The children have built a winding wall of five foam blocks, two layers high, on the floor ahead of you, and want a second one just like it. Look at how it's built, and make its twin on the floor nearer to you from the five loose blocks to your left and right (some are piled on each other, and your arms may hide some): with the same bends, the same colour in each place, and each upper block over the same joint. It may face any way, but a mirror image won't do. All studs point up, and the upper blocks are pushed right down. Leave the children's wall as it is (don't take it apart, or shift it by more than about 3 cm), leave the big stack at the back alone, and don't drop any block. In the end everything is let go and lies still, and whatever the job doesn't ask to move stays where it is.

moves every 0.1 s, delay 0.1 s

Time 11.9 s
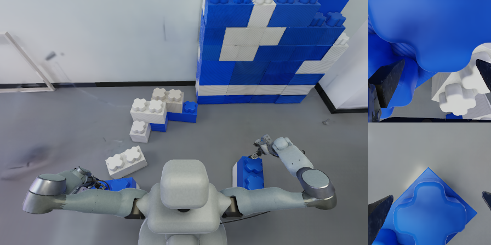C557 R629798382484595526580498560102e632674287 L368816329511598514421501562082e383662283

L497517500500500501484
L498512501500500501484
L497505501500500501460
L498502501500500500460
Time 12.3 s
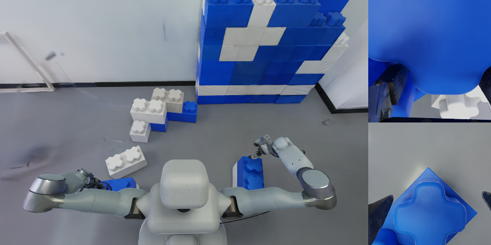C557 R629798382484595526580498560102e632674287 L368821329511598513421500562058e379667284

L497500501500500500460
L498500500500500500460
L498500500500500501460
L499500500500500501460
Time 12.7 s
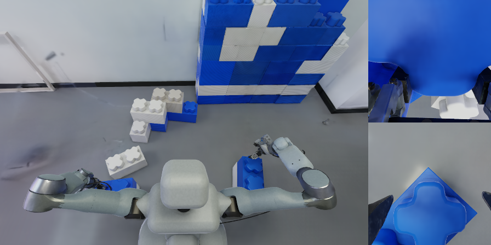C557 R629798382484595526580498560102e632674287 L368821329511598513421500562052e379667284

hold
hold
hold
L499492500
L499485500
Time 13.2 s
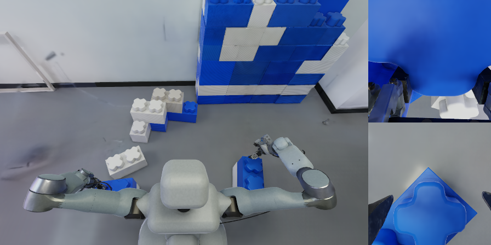C557 R629798382484595526580498560102e632674287 L367820329510599513421500562052e381665284

L500467501
L502453501
L503450504
L507456505
